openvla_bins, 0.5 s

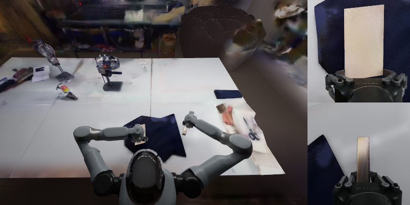R 324 231 1239, 14 34 93, 93 29 -24, 34. L -124 361 1147, -3 49 87, 99 -9 8, 99. Camera 1207, 0 -63 -77

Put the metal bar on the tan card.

96 134 123 127 122 122 0 174 131 143 127 155 163 210
